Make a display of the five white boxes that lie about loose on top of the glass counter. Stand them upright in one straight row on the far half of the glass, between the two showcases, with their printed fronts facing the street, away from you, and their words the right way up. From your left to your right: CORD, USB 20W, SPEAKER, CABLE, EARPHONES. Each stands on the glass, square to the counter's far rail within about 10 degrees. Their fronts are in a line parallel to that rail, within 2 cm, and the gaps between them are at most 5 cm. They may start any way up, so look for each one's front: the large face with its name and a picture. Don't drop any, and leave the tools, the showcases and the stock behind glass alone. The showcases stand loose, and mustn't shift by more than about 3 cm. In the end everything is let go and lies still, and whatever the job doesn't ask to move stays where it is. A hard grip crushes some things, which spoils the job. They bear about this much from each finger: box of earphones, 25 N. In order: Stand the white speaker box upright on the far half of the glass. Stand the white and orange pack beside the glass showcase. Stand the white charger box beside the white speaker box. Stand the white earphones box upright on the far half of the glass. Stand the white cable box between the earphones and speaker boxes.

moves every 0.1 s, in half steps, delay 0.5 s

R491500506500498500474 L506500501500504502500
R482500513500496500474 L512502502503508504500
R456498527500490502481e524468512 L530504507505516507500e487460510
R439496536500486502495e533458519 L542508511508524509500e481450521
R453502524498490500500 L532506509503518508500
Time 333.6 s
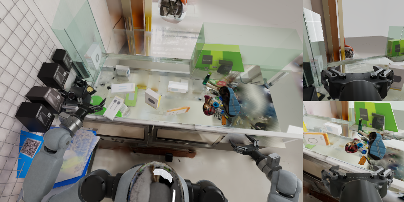C564 R628726308478557579596497529102e611694166 L430689354534526590594499465102e374694204

R453498526500490500500 L526506508503518508500
R445498533500488502500e535472527 L538506508508524509500
R439498534500486502500e537464531 L534508509506522509500
R440500532498486500500 L532508507506520509500e485476535
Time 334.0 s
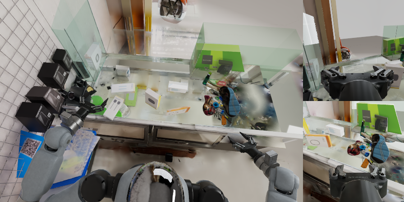C564 R623725312474556579594497533077e613691167 L435689355541524588590504456102e372691205

R437496536500486500500 L536504508508524509500e484476539
R439496534500486500500 L534508509506522509500
R436496532500486502500e537482543 L532506509508522509500
R435496535500486502500e538480549 L535508506508524511500
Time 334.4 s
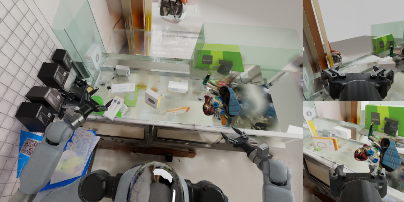C564 R613724318468556577592498540076e619686172 L442691356553524581582512444102e369686211

R438498532500486500500 L532508507506522509500
R438496532500488500500 L531506505506522509500
R434496533498486500500 L533508505508524511500
R434496531498486500500 L531508505508522509500
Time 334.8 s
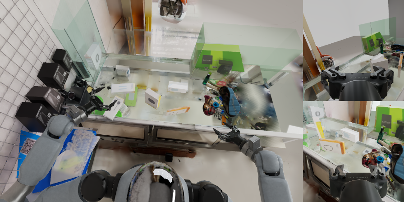C564 R603724324462556574588498547076e626684178 L449691357563524574572519433102e366683218

R438494532500488500500 L529510505506522509500
R434494533500486500500 L531510505508522511500
R436496528498486500500 L530506507508522509500
R438494530498488498500 L529508503506522509500
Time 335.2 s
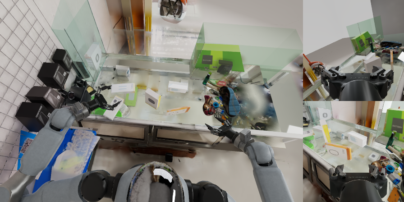C564 R589723331454555570583499555076e634681189 L457693358574525563556529422102e364681229

R436494530498488498500 L529508505508522511500
R438492528498488498500 L527506504508522511500
R442490530498488498500 L527506504508522511500
R438488532499488496500 L527506506508522511500
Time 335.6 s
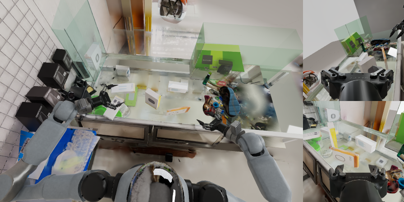C564 R578722337449555566579499562076e639681200 L463694358580528553542536417102e362680238

R440488530499488496500 L527504504508522509500
R437488526497488496500 L527502504508522511500
R436486530495490497500 L527504506508522511500
R438486528497490496500 L527502504508522509500
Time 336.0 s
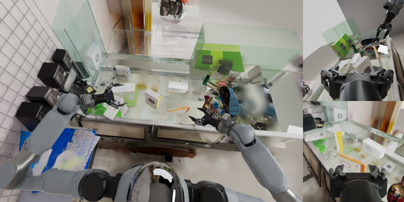C564 R564721344444557560573500569076e645679216 L470696358586532539523543413102e363678250

R440486528497490496500 L525506504508522511500
R436486528497490494500 L527504504510524513500
R439484526497490494500 L527502504510522511500
R437484524497490494500 L523504504508520511500
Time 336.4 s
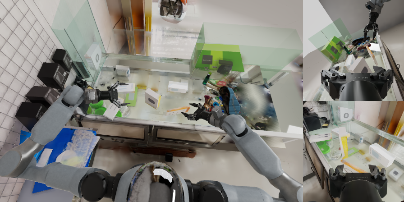C564 R552719349440560554567500574076e646676233 L476698358589537526505549413102e364676261

R440486528497492494500e474448579 L525506502508522511500
R443490525497492494500 L525502502508522509500
R455490521499494494500 L519502503508518509500
R462494516499496494500 L515502504507514507500
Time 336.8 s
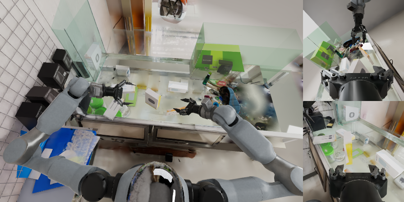C564 R539716354439563548562500579076e645673250 L482699358589543513486554417102e367674272

R470496513e477454534 L514500502505512505500
R477496510497498496500e478452526 L511502502503510506500
R485498508 L509500503505508505500
R485496508500498498500 L507500503505506503500
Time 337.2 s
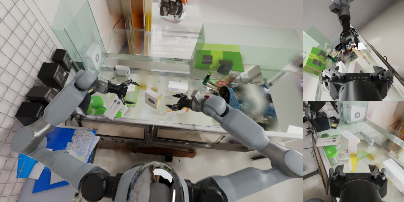C564 R527714359438565543557500582076e640665264 L487700358587549502470556423102e371672282

R491500506e487464506 L504498501
R492498503e485454504 L502500502
R496500503 L502500500500504502500
R492500503500498498500 L504500499e505484507
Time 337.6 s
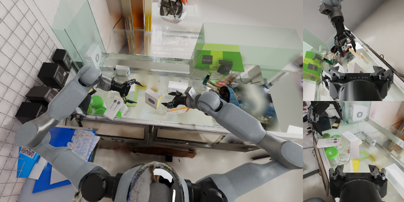C564 R521713361439568541556500583076e636657271 L490701358585553496461557428102e374671287

R491500506e481464509 L506498501502504502500e505484505
R491498506e479454507
R497500505 L502502502
hold
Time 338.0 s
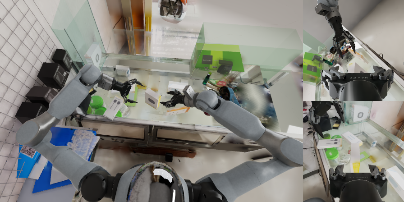C564 R519712362439568541555500584076e634652272 L490701358584554496459558429102e375671289

Re492486501
Re494486501
hold
hold
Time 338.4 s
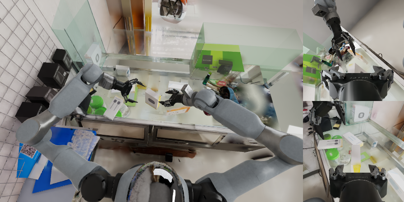C564 R517712363439568540554500584076e631646273 L491701358584555494457558431102e376669290

hold
R490508504
R483518509498500498500
R470536517e463474536
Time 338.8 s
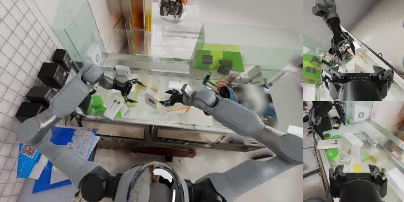C564 R517712363439568540554499584076e630644274 L491701358583555494457558431102e376668290

R465542524500502500500e456472543
R479536518
R482530515
R482528515
R482526511e472486525
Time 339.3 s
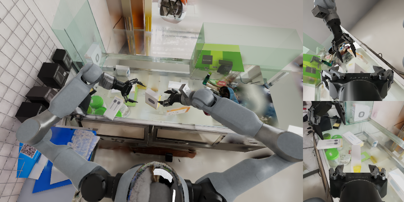C564 R516713364439569540554500584076e629643275 L491701358583555494457558431102e376668290

R485520510e473482521
R491516509
R495510509
R495510507
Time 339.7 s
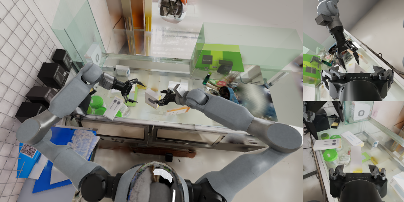C564 R509720368439568540555500584076e622640283 L491701358583555494457558431102e376668290

R495510505
R495510505
R493508505e485492508
R493508505e485490508
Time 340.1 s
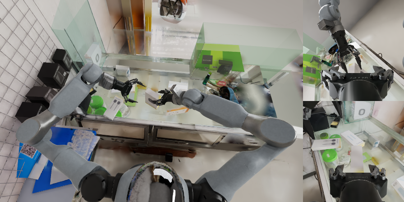C564 R506724370439569540555500584076e618639287 L491701358583555494457558431102e376668290

R497508505
R501504504
R503502504
hold
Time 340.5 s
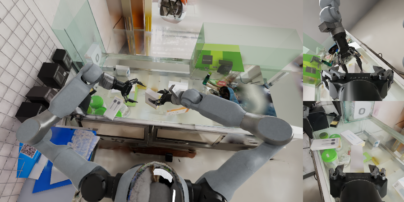C564 R505725370439569540555500584076e617639288 L491701358583555494457558431102e376668290

hold
hold
hold
hold
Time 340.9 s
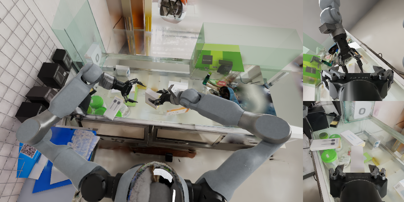C564 R504726371439569540555500584076e615638289 L491701358583555494457558431102e376668290

R500500500500500500460
R500500500500500500460
R500500500500500500460
R500500500500500500460
R500500500500500500463
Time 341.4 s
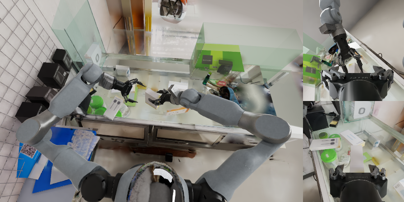C564 R504727371439569540555500584076e615638289 L491701358583555494457558431102e376668290

R500500500500500500463
R500500500500500500463
hold
hold
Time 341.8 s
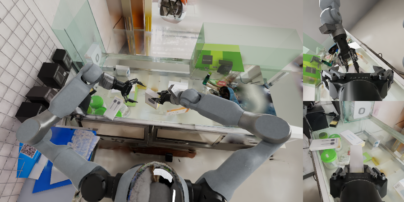C564 R504727371439569540555500584037e615638289 L491701358583555494457558431102e376668290

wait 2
R500484500
R500468500
R496448499504494497490
R495440497508488497490
R493450495513478494490
R494466489515472492490
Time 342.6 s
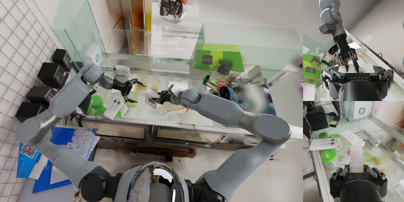C564 R504727371439569540555500584037e615638289 L491701358583555494457558431102e376668290

R494474487517468491490
R496478486517466491490
R496478486517468491490
R496478486517468491490
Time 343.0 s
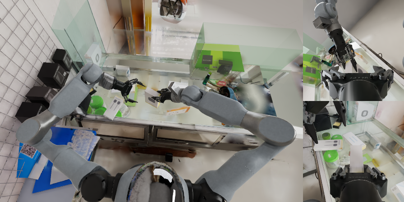C564 R504719370439570537549496587037e615634287 L491701358583555494457558431102e376668290

R496478485517466489490
R498478486517466489490
R496476488517466491490
R498478486517468491490
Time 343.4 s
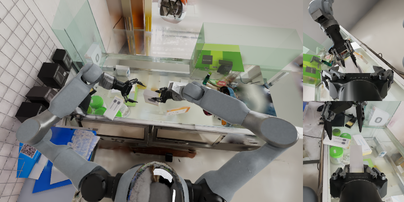C564 R503715366436570531529485594037e614632285 L491701358583555494457558431102e376668290

R498480486517468489490
R497478484517466489490
R498476486517466489490
R498474486517466491490
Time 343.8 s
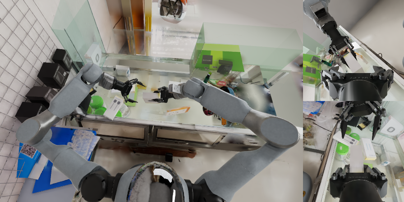C564 R502712362434572523504473596037e612629285 L491701358583555494457558431102e376668290

R496476486517466491490
R496476486517466489490
R496476486517466489490
R496474486517466491490e494498503
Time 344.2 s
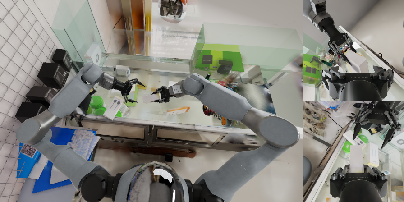C564 R502709358435575515478463590037e610626285 L491701358583555494457558431102e376668290

R498476486517466491490e497500505
R496476485517464491490
R496480485517466491490
R496478485515466492490
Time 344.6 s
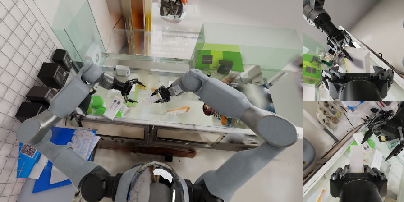C564 R502706353439579506451456575037e607624285 L491701358583555494457558431102e376668290

R496480488513472492490
R495482495511480494490
R497488496506490497490
R498492500e505508503
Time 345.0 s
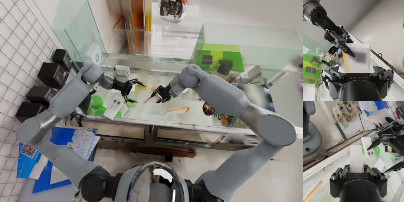C564 R503702350444583501431453555037e605623286 L491701358583555494457558431102e376668290

R498494500e507510503
R496496501
hold
hold
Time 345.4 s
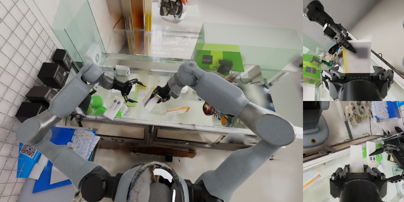C564 R503700347449586498420454539037e603622286 L491701358583555494457558431102e376668290

hold
L506504497
L510508496
L509508494
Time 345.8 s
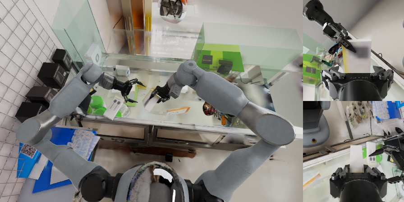C564 R502700347449586498420454538037e603622287 L491701358583555494457558431102e376668290

L509510494
L512510496
L512512496
L510510496
L509512494500498498500
L509510494
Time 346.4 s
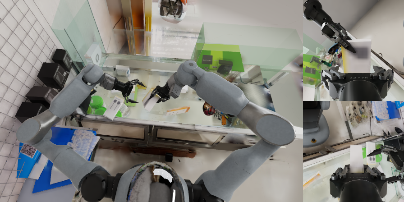C564 R502699347449586498420453538037e603623287 L492702358583555494457558431102e376669290

L507512495
L510510498
L510512496
L511510494
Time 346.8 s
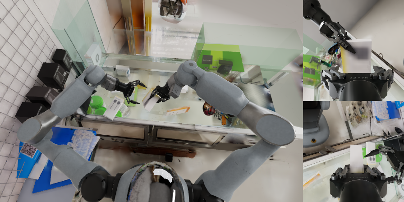C564 R502699347449586498420453538037e603623287 L494703357584555494457558431102e377669291

L512510496
L512510496
L510506500
L511502506
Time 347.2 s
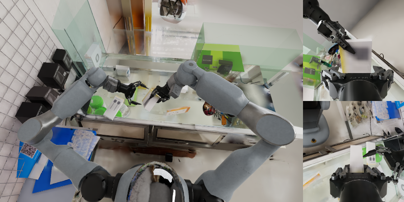C564 R502699347449586498420453538037e603623287 L496705357584554495458559431102e376669291

L511500508
L509502505497504507500
L508504501494508511500
L508502501492512513500
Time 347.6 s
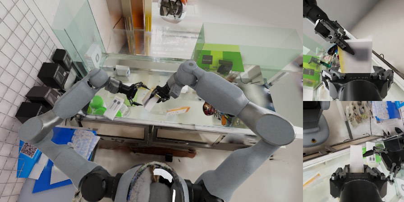C564 R502699347449586498420453538037e603623287 L498707356584554495458559431102e377670291

L505506503492512515500
L507506503496506511500
L508508501497502505500
L506508499e509482507
